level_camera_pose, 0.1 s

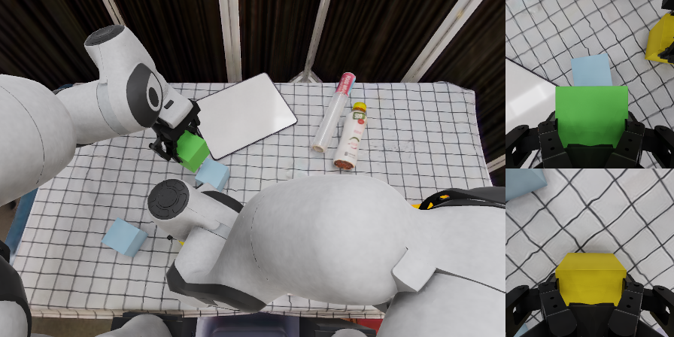R -128 782 131, 1 100 0, 72 -1 -70, 60. L -160 682 331, 23 96 -15, -55 0 -83, 61. Camera 839, 1 93 37, 100 -1 0
R468696283501600500572499430060 L460670333523596485445500417061

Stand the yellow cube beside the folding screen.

R468697283500600500572500430020 L460670333523596485445500417021
